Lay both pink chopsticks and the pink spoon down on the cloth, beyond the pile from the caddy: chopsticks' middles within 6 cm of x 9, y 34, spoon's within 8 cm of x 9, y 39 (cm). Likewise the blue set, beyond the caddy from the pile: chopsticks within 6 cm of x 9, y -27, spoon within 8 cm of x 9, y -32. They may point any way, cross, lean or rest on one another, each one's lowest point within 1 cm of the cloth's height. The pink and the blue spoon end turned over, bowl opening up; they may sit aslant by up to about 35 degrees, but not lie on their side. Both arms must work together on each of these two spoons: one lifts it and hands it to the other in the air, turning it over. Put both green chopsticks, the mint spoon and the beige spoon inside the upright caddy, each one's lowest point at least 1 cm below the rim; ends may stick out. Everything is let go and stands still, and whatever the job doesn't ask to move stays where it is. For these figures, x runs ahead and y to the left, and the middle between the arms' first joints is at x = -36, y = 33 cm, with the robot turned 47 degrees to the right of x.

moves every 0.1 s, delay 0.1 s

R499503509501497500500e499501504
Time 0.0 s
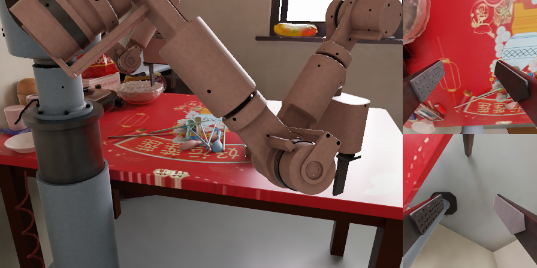C523 R564596411503600498550497413082e532563376 L462594598501600504595500469082e436562556

R498509532504489500500e495503515
R491517564508479501500e490505529
R481521593512470501500e484506542
R466521616515463501500e478504551
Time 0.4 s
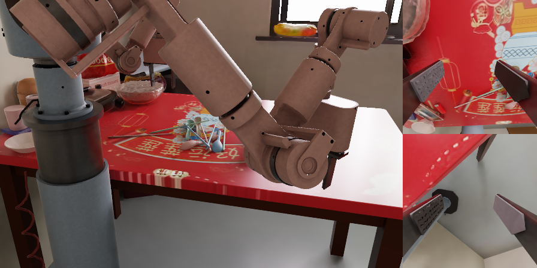C523 R561602430501600507569505428082e528565384 L462594598501600504595500469082e436562556

R449518632517460499500e473501557
R433511638519458497500e469497559
R420502635520459496500e466493558
R413493623519462494500e465489554
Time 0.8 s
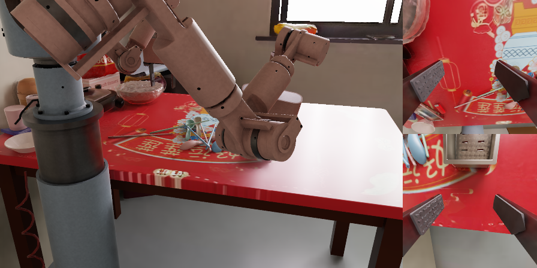C523 R538609485491595530598514485082e517565406 L462594598501600504595500469082e436562556

R412487606518466493500e466487547
R421485585516472494500e470487537
R438485560512480495500e477489527
R463489535507489496500e486493516
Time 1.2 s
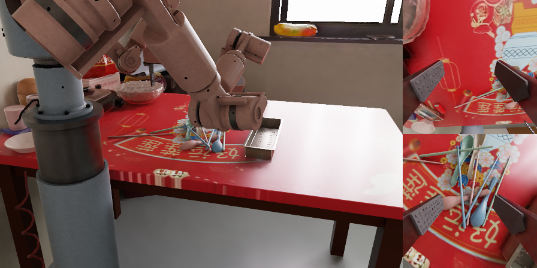C523 R503605525480586546594503535082e504560423 L462594598501600504595500469082e436562556

R486495513503496498500e494498506
R499499503
R502500501
R503500500
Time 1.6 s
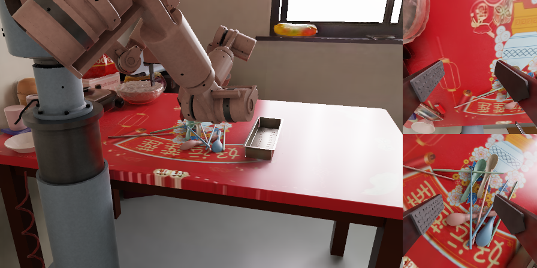C523 R495602531478585549591499542082e501559427 L462594598501600504595500469082e436562556

R503499500
R502499501
hold
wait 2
R501500500500501500460
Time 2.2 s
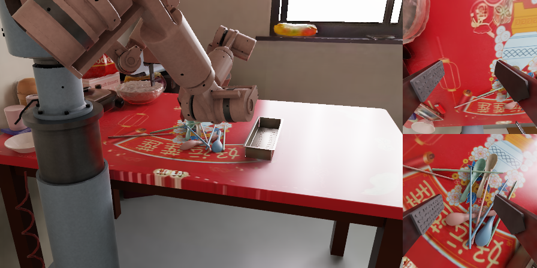C523 R496602531479585549591499542082e501559427 L462594598501600504595500469082e436562556

R501500500500501500460
R500500500500500500461
R500500500500500500472
R500500500500500500489
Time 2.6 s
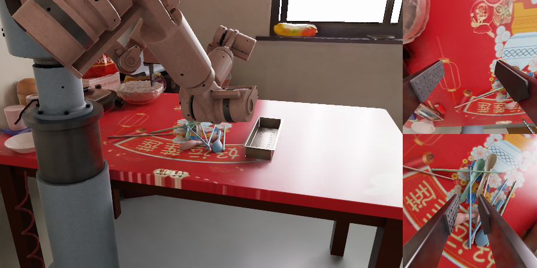C523 R496602531479585549591499541026e501559427 L462594598501600504595500469082e436562556

hold
hold
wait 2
R501506499
R502512499499500501500
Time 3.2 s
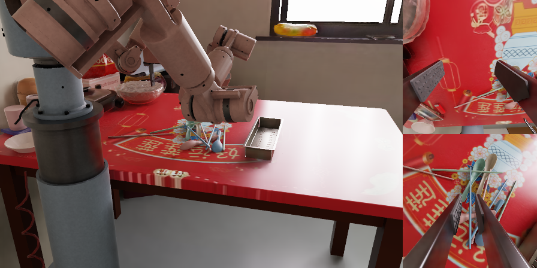C523 R496603531479585549591499541020e501559427 L462594598501600504595500469082e436562556

R503514499498501502500
R503514499e511497495
R503512499499500501500e513497494
R504513498
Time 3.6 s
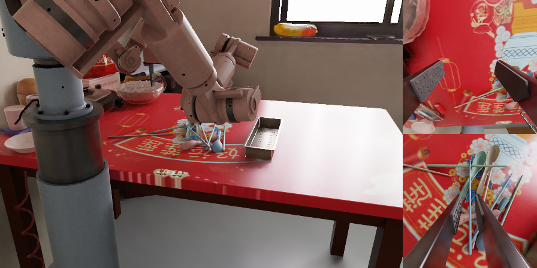C523 R497608531478585548591501540020e502559426 L462594598501600504595500469082e436562556

R501514499
R500514500
R500514500
R500514500e507501494
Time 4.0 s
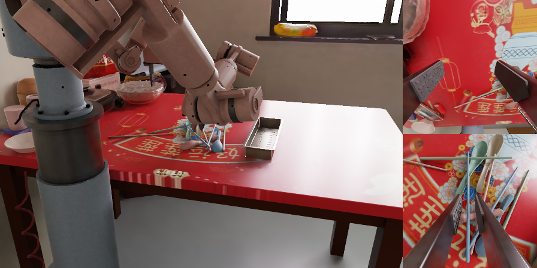C523 R498613531477585548591501541020e503559425 L462594598501600504595500469082e436562556

R499515499e508500494
R502510499
R501506499
R500505500
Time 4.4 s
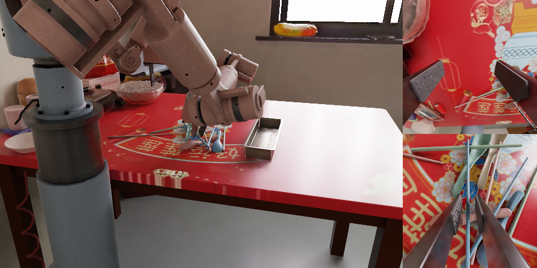C523 R498618531478585547591501540020e505560423 L462594598501600504595500469082e436562556

R500503500500500500481
R500501499500500500480
hold
hold
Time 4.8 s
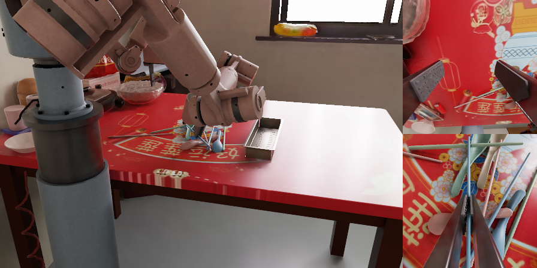C523 R498619531478585547591501540004e505560423 L462594598501600504595500469082e436562556

hold
R500493500
R500485500
R500472500e514488501
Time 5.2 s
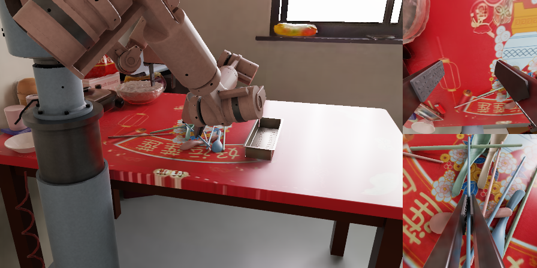C523 R498618531478585547591502540004e505559423 L462594598501600504595500469082e436562556

R500462501e518483502
R502458501
R502458501
R501458500
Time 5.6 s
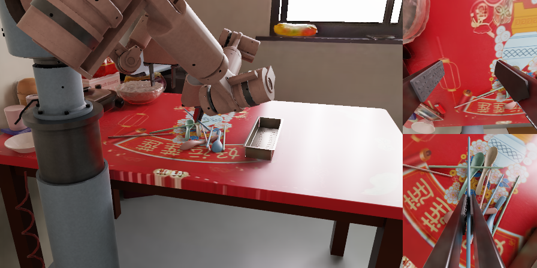C523 R498603531478585547592502540004e511553425 L462594598501600504595500469082e436562556

R501457501
R500457501
R500458501e514474506
R500475501e511482502
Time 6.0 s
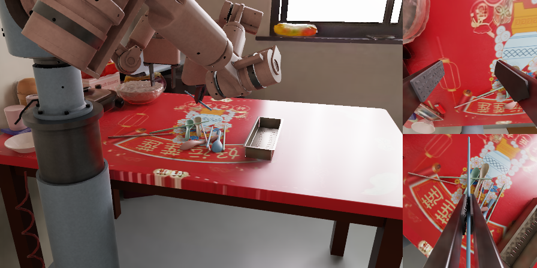C523 R498585531478585547592502540004e514546428 L462594598501600504595500469082e436562556

R501492501
hold
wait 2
R513503504500504501498e502501498
R548513512501516502498e505501495
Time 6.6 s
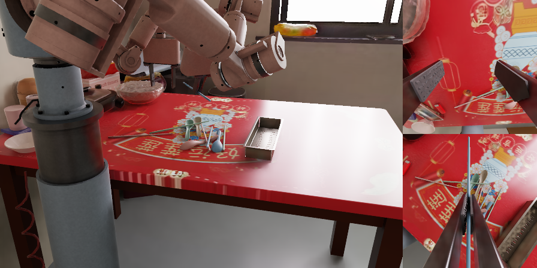C523 R498581531478585548592502540004e517542429 L462594598501600504595500469082e436562556

R591526516502529502498e509503491
R624540506501537501498e511502489
R640552487500541499498e513502488
R636558466498539498498e513501487
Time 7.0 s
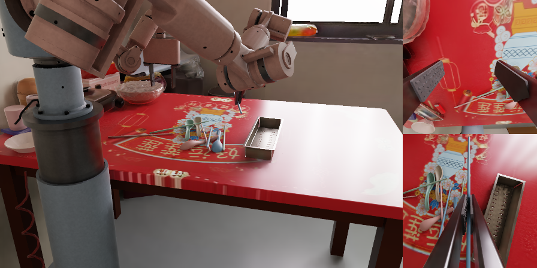C523 R540594536500584555600503496004e520542426 L462594598501600504595500469082e436562556

R616557452497533498498e512501488
R586547453498525498498e510501490
R549530467498514498498e506501493
R518512486499505499498e503500497
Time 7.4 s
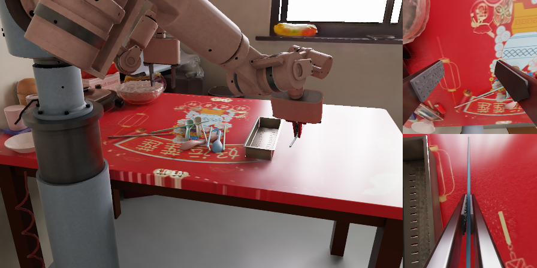C523 R584615519526585546589498454004e524543421 L462594598501600504595500469082e436562556

R503501498
hold
hold
hold
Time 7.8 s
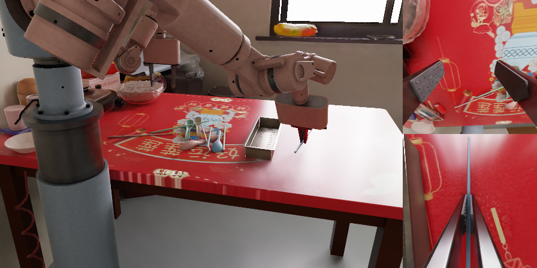C523 R586617517527585545587498451004e525543421 L462594598501600504595500469082e436562556

hold
R500504501
R500509501
R499510500
R499510500
R499509500
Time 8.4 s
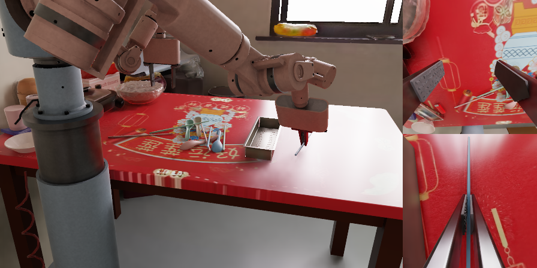C523 R587620517527585545587498451004e525543421 L462594598501600504595500469082e436562556

R499506500
R500503500500500501514
R500501500500500500513
hold
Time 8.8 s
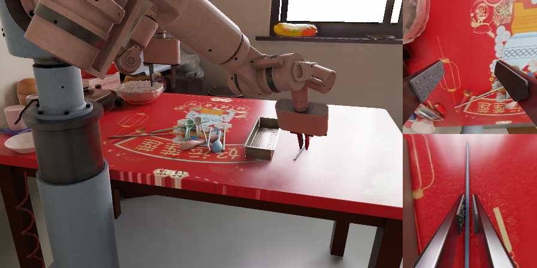C523 R587622517527585545587498451013e524542422 L462594598501600504595500469082e436562556

hold
hold
hold
R500492500
R500485500
